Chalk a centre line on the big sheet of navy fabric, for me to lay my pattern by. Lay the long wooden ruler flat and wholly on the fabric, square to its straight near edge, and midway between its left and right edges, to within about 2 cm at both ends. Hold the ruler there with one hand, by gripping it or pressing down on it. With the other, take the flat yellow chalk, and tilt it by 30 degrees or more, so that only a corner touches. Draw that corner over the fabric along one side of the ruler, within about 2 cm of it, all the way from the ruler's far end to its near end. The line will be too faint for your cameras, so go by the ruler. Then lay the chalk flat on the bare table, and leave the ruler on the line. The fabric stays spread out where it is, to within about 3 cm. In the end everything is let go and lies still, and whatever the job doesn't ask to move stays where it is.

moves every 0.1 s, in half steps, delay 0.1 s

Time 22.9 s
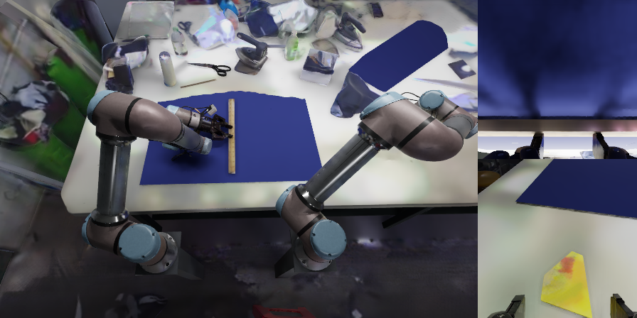C561 R652753414432570480472500596083 L491757434587549501499499600051

R470524492 L497508499
R467526491 L497508499
R474520495 L497508499
R474522495 L497508499
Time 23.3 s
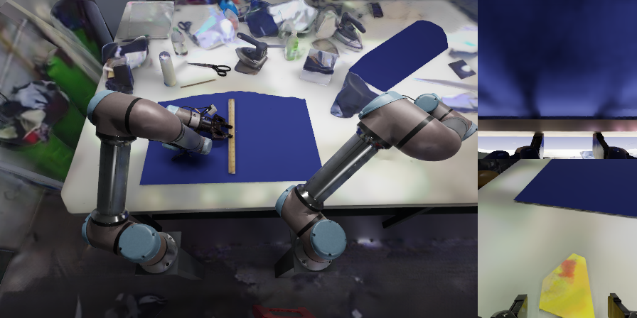C561 R648756413432570480472500596079 L491757434587549501499499600050

R471524494 L497508499
R476520495 L497508499
R476522495 L497508499
R479520496 L497508499
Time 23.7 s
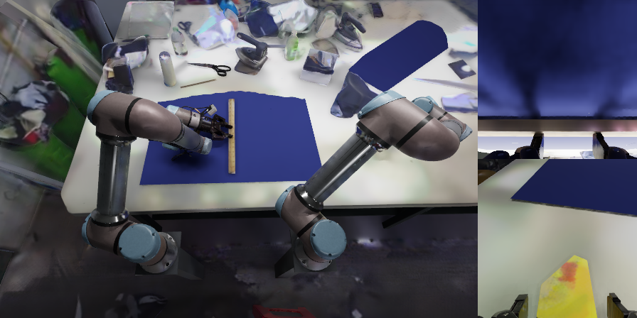C561 R645759412432570480472500596078 L491757434587549501499499600050

R484520496 L497508499
R486518496 L497508499
R490516499499498498495 L497508499
R493512500499498498495 L497508499
